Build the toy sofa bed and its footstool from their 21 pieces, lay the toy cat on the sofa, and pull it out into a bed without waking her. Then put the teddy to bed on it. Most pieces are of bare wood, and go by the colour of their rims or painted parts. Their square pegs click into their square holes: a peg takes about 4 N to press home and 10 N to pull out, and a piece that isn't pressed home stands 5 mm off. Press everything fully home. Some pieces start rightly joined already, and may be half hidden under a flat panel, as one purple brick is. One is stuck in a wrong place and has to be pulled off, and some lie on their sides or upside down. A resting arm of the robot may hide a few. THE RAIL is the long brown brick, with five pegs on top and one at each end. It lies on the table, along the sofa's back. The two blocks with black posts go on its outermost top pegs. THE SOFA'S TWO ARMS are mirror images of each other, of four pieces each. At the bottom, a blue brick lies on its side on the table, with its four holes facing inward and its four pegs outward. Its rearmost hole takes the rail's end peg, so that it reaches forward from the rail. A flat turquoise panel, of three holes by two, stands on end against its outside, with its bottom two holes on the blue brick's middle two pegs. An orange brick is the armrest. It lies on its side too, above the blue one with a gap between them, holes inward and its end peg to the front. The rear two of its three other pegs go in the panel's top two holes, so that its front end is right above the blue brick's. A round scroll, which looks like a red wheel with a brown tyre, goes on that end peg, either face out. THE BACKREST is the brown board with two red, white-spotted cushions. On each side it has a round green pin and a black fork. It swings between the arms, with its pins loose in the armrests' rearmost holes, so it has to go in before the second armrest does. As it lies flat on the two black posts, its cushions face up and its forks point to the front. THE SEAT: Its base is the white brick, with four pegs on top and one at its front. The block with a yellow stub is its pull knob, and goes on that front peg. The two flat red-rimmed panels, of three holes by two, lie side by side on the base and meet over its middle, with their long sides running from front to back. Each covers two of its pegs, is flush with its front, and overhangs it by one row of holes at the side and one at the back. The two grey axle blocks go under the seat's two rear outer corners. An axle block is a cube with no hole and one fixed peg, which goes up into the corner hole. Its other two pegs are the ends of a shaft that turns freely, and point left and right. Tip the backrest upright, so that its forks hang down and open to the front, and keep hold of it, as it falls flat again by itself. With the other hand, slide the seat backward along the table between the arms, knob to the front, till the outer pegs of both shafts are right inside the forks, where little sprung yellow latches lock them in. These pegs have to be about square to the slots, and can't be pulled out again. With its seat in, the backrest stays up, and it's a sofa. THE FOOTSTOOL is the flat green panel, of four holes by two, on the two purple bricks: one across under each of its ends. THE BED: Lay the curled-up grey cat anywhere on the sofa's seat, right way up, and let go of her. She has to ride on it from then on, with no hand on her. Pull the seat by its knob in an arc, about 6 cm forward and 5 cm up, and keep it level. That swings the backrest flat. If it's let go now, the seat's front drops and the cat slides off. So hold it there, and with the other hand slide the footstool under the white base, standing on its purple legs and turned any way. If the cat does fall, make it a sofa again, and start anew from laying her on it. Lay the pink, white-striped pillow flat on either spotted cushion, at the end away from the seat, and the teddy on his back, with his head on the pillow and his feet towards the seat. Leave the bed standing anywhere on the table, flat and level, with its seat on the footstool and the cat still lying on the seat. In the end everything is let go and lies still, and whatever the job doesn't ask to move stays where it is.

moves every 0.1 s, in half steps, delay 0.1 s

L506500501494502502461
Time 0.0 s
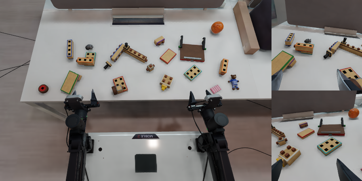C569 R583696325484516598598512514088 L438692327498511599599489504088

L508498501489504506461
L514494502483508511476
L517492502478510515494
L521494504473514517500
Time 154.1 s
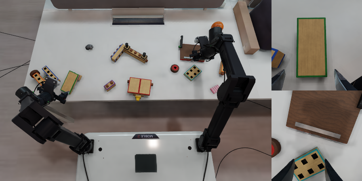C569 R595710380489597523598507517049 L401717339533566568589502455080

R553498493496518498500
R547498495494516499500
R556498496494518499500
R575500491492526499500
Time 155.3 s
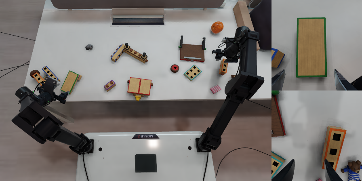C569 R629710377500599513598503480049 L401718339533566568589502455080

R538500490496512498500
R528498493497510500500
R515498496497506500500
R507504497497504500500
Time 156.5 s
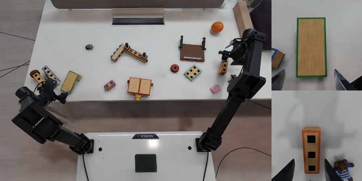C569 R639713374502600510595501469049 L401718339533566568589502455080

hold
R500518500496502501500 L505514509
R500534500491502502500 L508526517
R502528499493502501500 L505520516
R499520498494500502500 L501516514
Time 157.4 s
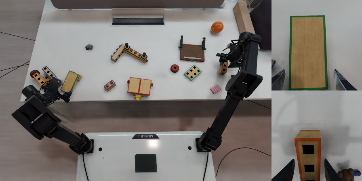C569 R639721374500600503595501468049 L404723342534565568589501454080

R497510500496500501500 L496512508
R497510500 L496512508
R497512497496500501500 L499512508
R499510498 L498512507
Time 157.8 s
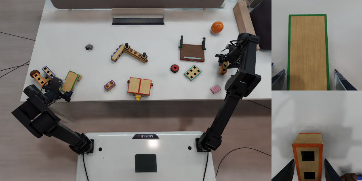C569 R639724374499600501595501468049 L404725344534565568589501454080

L495508504
L494504502
L494504502
L494502502
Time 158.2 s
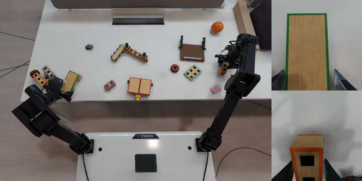C569 R639725374499600500595501468049 L405726344534565568589501454080

L494502502
L496502501
R500500500500500500460 L498500501498498501460
R500500500500500500460 L498500501498500501460
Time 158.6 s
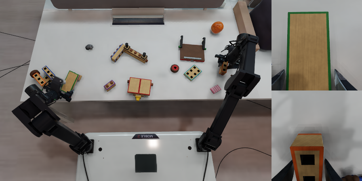C569 R639725374499600500595501468042 L404727344533566568589502455073

R500500500500500500465 L498500501500500500460
R500500500500500500470 L500500500500500500460
R500500500500500500470 L500500500500500500460
R500500500500500500470 L500498500500500500460
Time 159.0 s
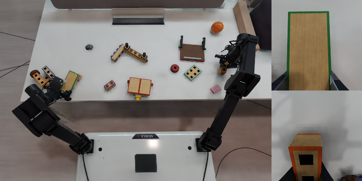C569 R639725374499600500595501468031 L404727344533566567589502455063

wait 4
R497480500504498499490 L503480500
R494462499507496497490 L503460500498498501490
R476458496507484497490 L522456502496488498490
R458462495507474497490 L541468503493476498490
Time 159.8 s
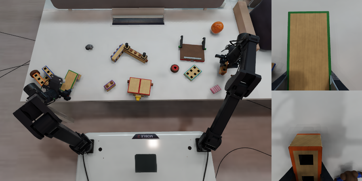C569 R638722373499600501595501469031 L404722344531568567590502456063

R441478491503464497490 L552484501489466496490
R436488487502460499490 L549488504490460498490
R436490485502458499490 L545488505492458496490
R439490485502458499490 L543486506492456496490
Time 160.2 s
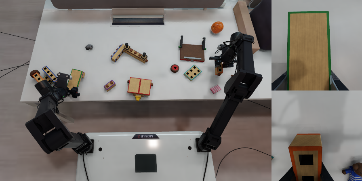C569 R626719370500600501600501490031 L415720344519573566597499474063

R438490483502458499490 L543486506493456498490
R437492482502458499490 L543488506493456498490
R437492482502456499490 L542488505493454498490
R436492485502458499490 L541488500490452498490
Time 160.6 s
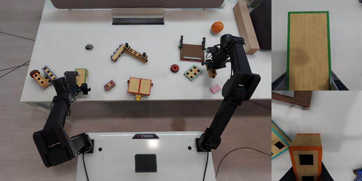C569 R613718366499600499599501517031 L425718344503577564600497499063

R438492483502458499490 L543490499490452498490
R437492482502458499490 L541486500492454499490
R438492481502458499490 L541484503493452501490
R437492482500458500490 L540486501492452499490
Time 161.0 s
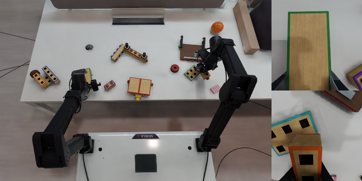C569 R600717363499600499591501542031 L435716343489582556597497524063

R443494484500462500490 L540486499492452499490
R453498484500468500490 L534486498493456501490
R472498487500478500490 L520490499495468504490
R485506494503486500490 L514492499497472505490
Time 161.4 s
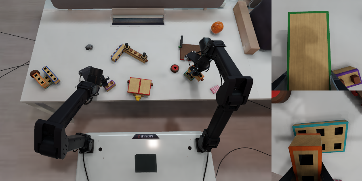C569 R590717359500600497579502561031 L445714343478586546589498546063

R490512498503490500490 L513492500499474506490
R492514499503492500490 L513492500499478506490
R492510499503494500490 L506494501499482506490
R497504500 L498500501502486506490
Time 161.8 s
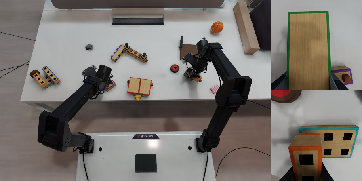C569 R588720358500600497576502565031 L449714342472588540582500558063

L495506504502490506490
R498496501 L495508504502492506490
R500496500 L497508505502492506490
R500496500 L497504505503492507490
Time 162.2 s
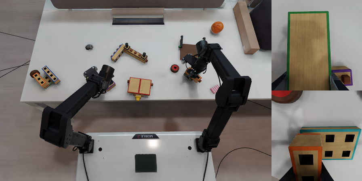C569 R588720358500600498576502566031 L450716342471588537579501561063

L495500507505494506490
L492496506505496506490
L491494508505498506490
L491494508505498506490
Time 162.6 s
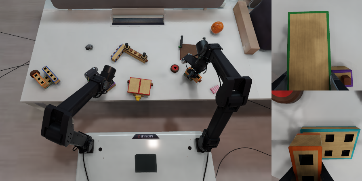C569 R588720358500600498575501566031 L451717342470588536578501563063

L491494508505498506490
L489494506505498506490
L491496505504498505490
L494498502
hold
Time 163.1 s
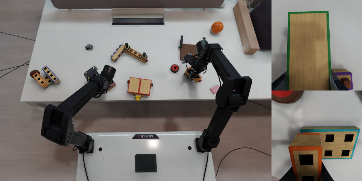C569 R588720358500600498575501566031 L450716342468587538577501564063

hold
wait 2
R500504500 L509498505
R500508500 L518498509
R502506499 L528498516
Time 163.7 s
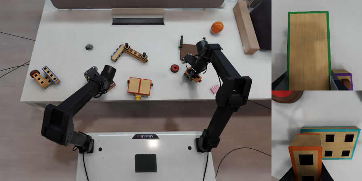C569 R588720358500600498575501566031 L450716343467586538577501564063

R502504499497500500490 L532500518
L523500512
L519500508
R502506499 L519500508
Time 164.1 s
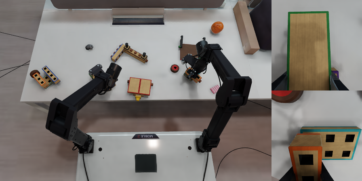C569 R588720358500600498575501566031 L456716346467586538577501563063

R502506499 L519500508
R502504499 L515500506
R500504500 L508500504
L507504502
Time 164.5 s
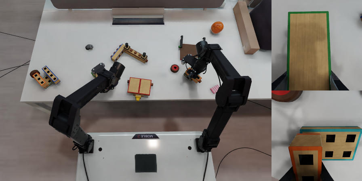C569 R588721358500600498575502566031 L459716348467586538577501564063

L510506502
L511506504
L505506503
L501506502
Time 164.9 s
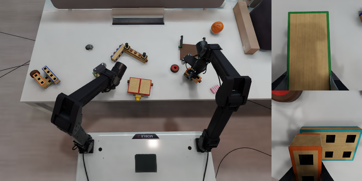C569 R588721358500600498575502566031 L460718348467587538577501564063

L501504502
hold
hold
hold
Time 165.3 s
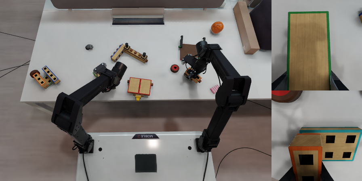C569 R588721358500600498575502566031 L461718349467586538577501564063

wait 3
R500502500 L498502501
R500504500
R500506500 L498504501
R501508502503498500490 L498504501
R501506502 L500506500
L502506499
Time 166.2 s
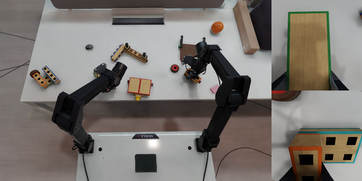C569 R588722358500600497575502566031 L461719349467586538577501564063

L502506499
L500508497
L500506497
hold
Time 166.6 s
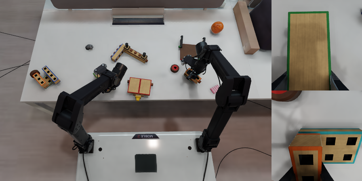C569 R588722358500600498575502567031 L461720348467586538577502564063

hold
hold
R500508497497500500490 L501512492494502499490
R502518490493500498490 L502524483490502500490
R502518490494500499490 L503520485492502499490
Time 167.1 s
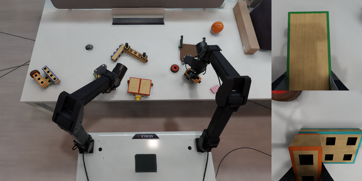C569 R588723358500600498574502567031 L461720348467586538577502564063

R503522487492500499490 L504528479487502497490
R502526483490500498490 L504534473483502495490
R502528480489500499490 L506538469481504495490
R505528481487502497490 L506538469479504494490
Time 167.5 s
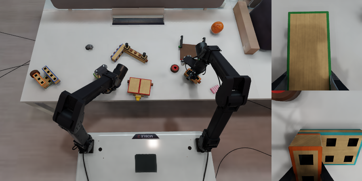C569 R588724358500600498574501567031 L461721348466586538577503564063

R502526480487502497490 L506536467479504494490
R502530478487500497490 L507542464478504495490
R504534473486500498490 L507546461477504493490
R504538473485502497490 L506550457474504493490
R503538472483502498490 L509550457474504493490
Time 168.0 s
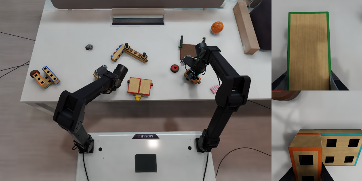C569 R588724358500600498574501567031 L461721348465586538577502564063

R503536472483500498490 L509548457472504491490
R503536472483500498490 L509548457472504491490
R503536472483502498490 L509550457472504491490
R503536472483502498490 L509548457472504491490
R501536473483500498490 L509548457472504491490
R503536472483500498490 L509550457472504491490
R503536472486502498490 L507548458474504490490
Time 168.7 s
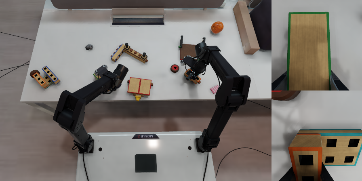C569 R588724358500600498574501567031 L461721348465585538577503564063

R503536472486502498490 L509548457474504490490
R503534475486502498490 L509550457472504491490
R503534475483500498490 L509548457472504491490
R503534475483500498490 L509548457472504491490
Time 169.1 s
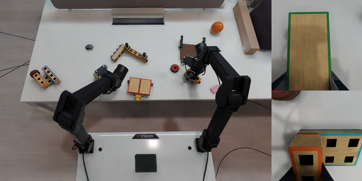C569 R588724358500600499574501567031 L461721348465585539577503564063

R503536472483502498490 L509550457472504491490
R503536472484502500490 L509548457472504491490
R504536473486502498490 L509548457472504491490
R500522484490500500490 L506532472481504492490
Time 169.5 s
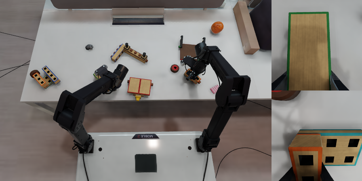C569 R588724358501600498574501567031 L461721348465585538577503564063

R499506493496500501490 L504516489489502493490
R497502497498502501490 L500506497495502494490
R497494503501502502490 L501496507500502497490
R496476501 L499480506
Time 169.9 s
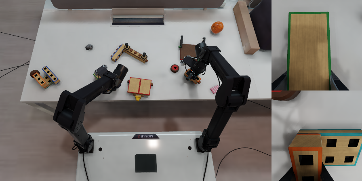C569 R588724358500600498574501567031 L460721348465585538577503564063

R497458500501502504490 L498460504497504497490
R492456499510506512490 L476462509497516497490
R485464497518510519490 L457474514497528497490
R479474499524514524490 L443490518499536498490
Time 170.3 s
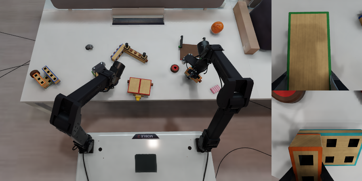C569 R587719358496600502575501566031 L457716350468586540580502560063

R477480503529514526490 L444496522500544497490
R477480506531514529490 L446496525500548497490
R476480509532514531490 L447494530502548499490
R475478510532510531490 L449492529503550497490
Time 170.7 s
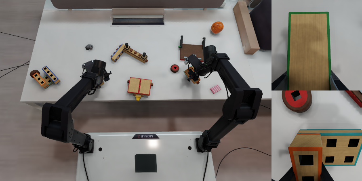C569 R584716356482596519580503560031 L444717352477587544591504541063

R475476510534508532490 L449492529505550496490
R473476509532508533490 L449490529506550498490
R472474510532506533490 L450490530506550498490
R473472511534504532490 L450490530506552498490
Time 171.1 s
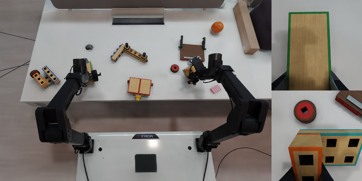C569 R581714356467587538583507556031 L431717356489587548599503516063

R472470510535500534490 L450488533506552498490
R472468510535498534490 L450486533507552497490
R472468510535496534490 L451488529506552495490
R472466510536494532490 L456492525506548495490
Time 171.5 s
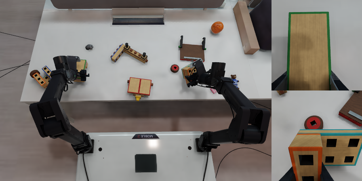C569 R577712355453571553582512556031 L418717360502587549599504489063

R471464508536492532490 L461494521506544495490
R469462507535488531490 L480510516508534494490
R471460505537484530490 L496524511508522494490
R471460503538482528490 L509516511508514494490
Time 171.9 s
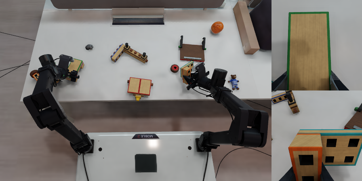C569 R572709355440549563577515562031 L409720362511588547595504470063

R472464500537480527490 L514502514509510492490
R472462497534478524490 L515500509507508492490
R471462495536476522490 L513502507505506493490
R469462494536472520490 L514500504505506493490
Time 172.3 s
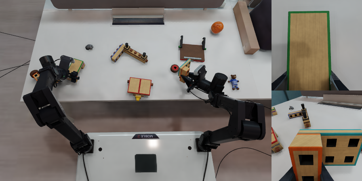C569 R568705355427526563568513572031 L409721363513587548594504467063

R472464491534472516490 L514500504505506493490
R481470492523480510490 L514498504505506493490
R482478491521482506490 L511498504505504493490
R482484491521480506490 L511498504503504495490
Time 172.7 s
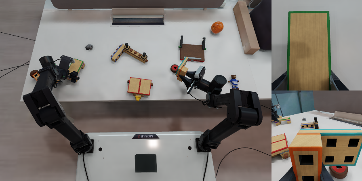C569 R564701353417509556556505582031 L409722363513586549594504467063

R487486493517484505490 L514498504503506495490
R492492496511490501490 L511500504503504495490
R494502499507494499490 L511498504503504495490
R494510499504496502490 L510498502502504493490
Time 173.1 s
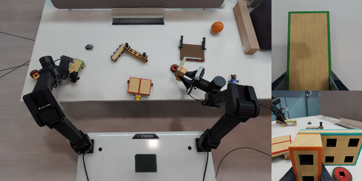C569 R562700352413503550550500587031 L409722364514586549594504466063

R494508499506496501490 L510500502501504494490
R496504498506496501490 L506500501
hold
R497496500
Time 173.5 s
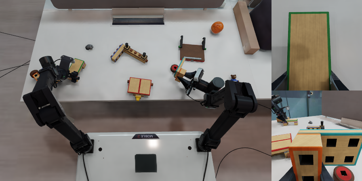C569 R561703352413502549549499587031 L410722364516585550594503465063

R498496501
R498496501
hold
hold
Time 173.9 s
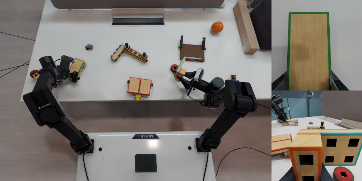C569 R561702352412502548548498588031 L411722364517585549593502464063

hold
hold
R500500510 L500498500500498500520
R499500521 L500498500500498500520
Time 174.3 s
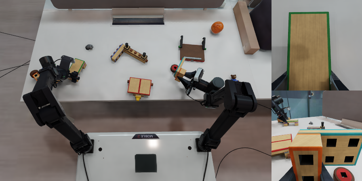C569 R561702352412502548548498588031 L411722364517585549593502464064

R500500536 L498498501501498502516
R502502544 L496498501
R503502554 L492484493
R502502560 L490468488
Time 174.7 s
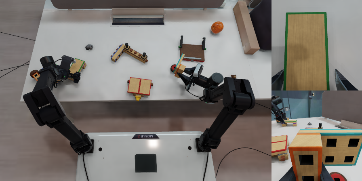C569 R561702359412501547547497588031 L411721364518585549593501464082

R500504561 L489460483
R501504556 L490462485
R500504538 L494472489
R501508530 L496476488
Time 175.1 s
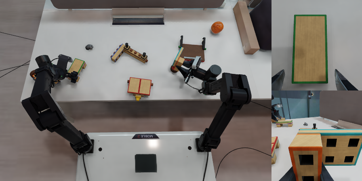C569 R561702370412501547547497588031 L410715361517585550594502465082

R501512527 L496476488
R500512526 L495474491
R501508520 L498478494
R502508512 L499488496
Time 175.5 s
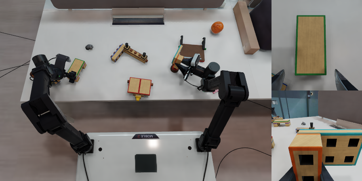C569 R560704374412502547547498588031 L409711359517585549594502465082

R502512506 L499494498
R503514503 L497494500
R501510504 L498494501
R502508506 L498494501
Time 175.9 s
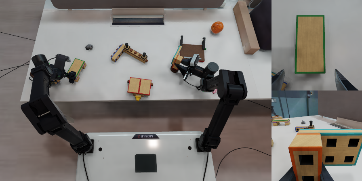C569 R560707375412502547547499588031 L409711359517585549594502465082

R503506503 L498496501
R503502503
R503498503
R503498503
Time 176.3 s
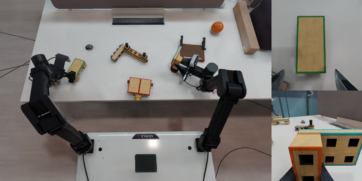C569 R560708375412502547547499588031 L409710359517585550594502465082

R503498503
hold
hold
hold
hold
